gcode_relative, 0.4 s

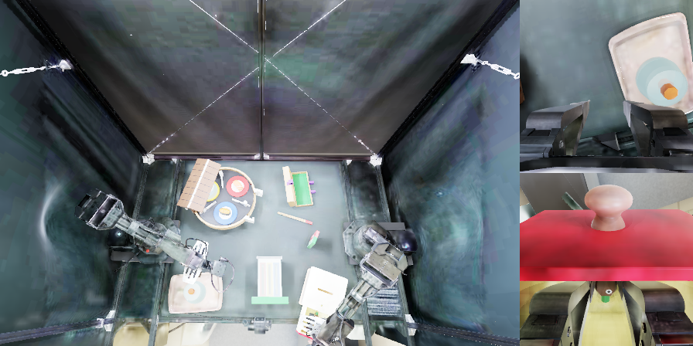R -307 -219 27, 12 -5 -99, 32 95 -1, 20. L -110 237 154, 0 1 -100, -97 26 0, 37. Camera -221 -1 1245, 42 1 -91, 1 -100 0

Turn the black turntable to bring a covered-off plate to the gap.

T1 G91 G1 X-3.1 Y1.6 Z39.2 A-0.1 B-0.5 C-2.9 S6.4
T2 G91 G1 X51.5 Y-22.0 Z8.4 A0.3 B0.0 C6.7 S35.7
